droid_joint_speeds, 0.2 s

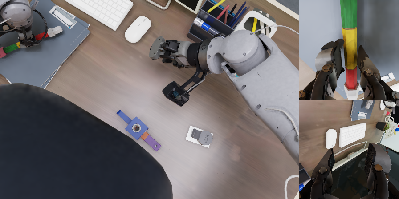R joints 25 -73 -40 -80 -97 -1 -44, 417 69 264, -18 73 -65, -13 64 76, 52. L joints 36 -14 -12 -89 -157 19 70, 279 508 65, -20 16 -97, 60 80 1, 20. Camera 194 -44 967, 15 9 -98, 54 -84 0

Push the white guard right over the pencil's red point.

[0.00, 0.00, 0.00, 0.00, 0.00, 0.00, 0.00, 0.56, 0.04, -0.08, 0.03, 0.10, 0.05, -0.01, -0.08, 1.00]
